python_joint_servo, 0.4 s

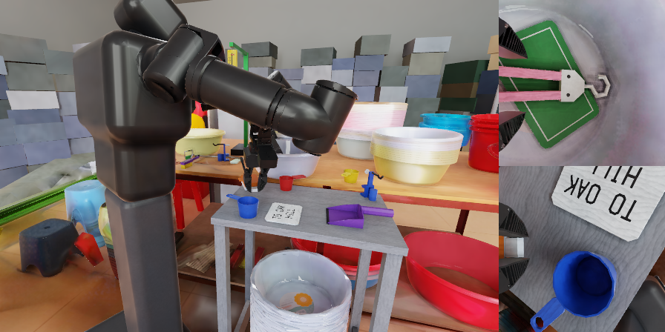R joints -53 -59 54 -130 63 -82 46, 289 -167 60, 15 23 -96, -83 56 0, 24. L joints -79 10 -67 -54 86 67 26, 630 3 76, 41 -22 -88, -50 -87 -2, 60. Camera -275 -706 360, 68 68 -28, 71 -71 0
right.servo_j([-0.916, -1.028, 0.937, -2.266, 1.101, -1.435, 0.802])
right.gripper.move(0.024)
left.servo_j([-1.376, 0.171, -1.171, -0.949, 1.508, 1.175, 0.451])
left.gripper.move(0.060)

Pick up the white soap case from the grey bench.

right.servo_j([-0.831, -1.248, 0.830, -2.491, 1.336, -1.287, 0.480])
right.gripper.move(0.000)
left.servo_j([-1.348, 0.253, -1.199, -1.108, 1.444, 1.111, 0.427])
left.gripper.move(0.062)
